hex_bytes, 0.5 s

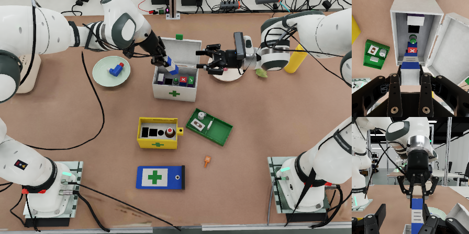R 87 781 641, -100 1 -1, -1 0 100, 64. L -44 831 671, 47 88 -2, 6 0 100, 33. Camera 1070, 0 90 44, 100 0 0

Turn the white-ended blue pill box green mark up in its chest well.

8077FD8698058047FC46380679B74A7B437B7A0FFF
